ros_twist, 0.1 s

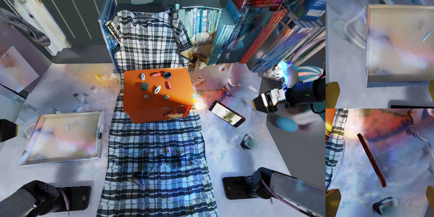R 268 -377 191, 38 25 -89, 38 -92 -10, 94. L 186 473 176, 30 0 -95, 8 -100 3, 94. Camera 48 -1 561, 47 -5 -88, -5 -100 3

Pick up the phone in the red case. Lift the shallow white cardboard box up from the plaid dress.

right_twist: {linear: {x: -0.008, y: 0.017, z: -0.178}, angular: {x: 0.13, y: 0.00, z: 0.62}}
right_gripper: {position: 0.094}
left_twist: {linear: {x: -0.062, y: 0.068, z: -0.202}, angular: {x: -0.02, y: 0.23, z: 0.02}}
left_gripper: {position: 0.094}
